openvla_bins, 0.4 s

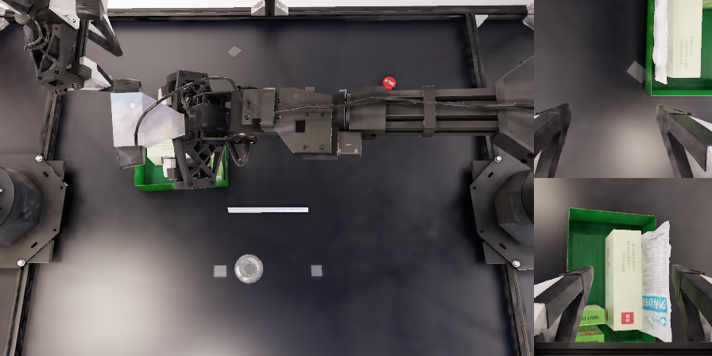R -152 -61 574, -62 4 79, -7 -100 0, 55. L -236 -169 591, 38 27 88, 5 95 -31, 59. Camera 693, -1 -27 -96

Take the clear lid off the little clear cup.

153 146 100 134 93 120 237 152 168 124 125 112 125 255
